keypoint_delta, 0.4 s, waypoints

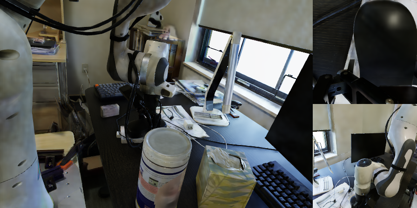R 16 443 686, 0 100 -1, -49 1 87, 88. Camera 467, 6 43 90, 99 -13 0

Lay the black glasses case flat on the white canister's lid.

R499498499503499496499499504
